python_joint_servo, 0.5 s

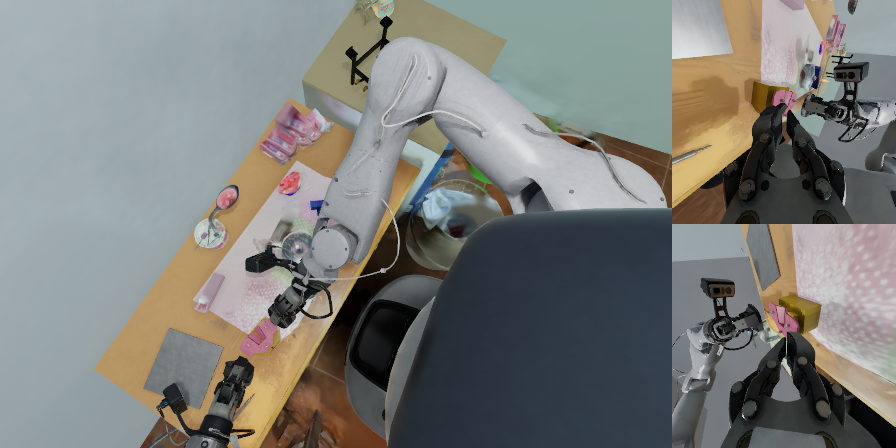R joints 7 -65 -47 -107 82 -12 -15, 340 69 171, 28 79 -55, -19 -51 -84, 0. L joints 42 -23 -15 -96 -44 -8 -37, 362 175 179, 19 -82 -54, 11 -53 84, 0. Camera 228 -7 972, 10 -22 -97, -90 -43 0
right.servo_j([0.125, -1.132, -0.823, -1.871, 1.435, -0.206, -0.260])
right.gripper.move(0.000)
left.servo_j([0.730, -0.404, -0.254, -1.671, -0.761, -0.139, -0.653])
left.gripper.move(0.000)

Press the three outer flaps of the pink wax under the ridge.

right.servo_j([0.126, -1.130, -0.817, -1.869, 1.431, -0.204, -0.262])
left.servo_j([0.733, -0.412, -0.251, -1.652, -0.765, -0.141, -0.671])
